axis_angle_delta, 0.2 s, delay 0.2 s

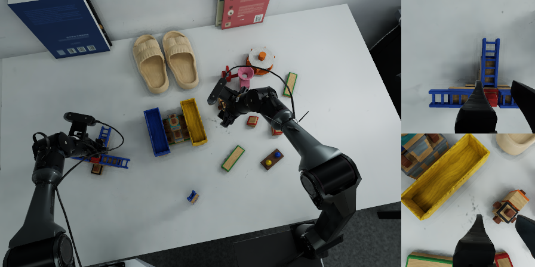R 441 -137 79, 31 27 -91, 75 -66 6, 51. L 396 296 87, 25 -11 -96, -37 -93 1, 47. Camera 118 13 930, 29 -6 -96, -19 -98 0

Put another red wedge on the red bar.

right position: -2.1 -6.0 -1.1; rotation: -0.71 0.61 0.36 15.7; gripper: 5.2
left position: 0.0 0.0 0.0; gripper: 4.7
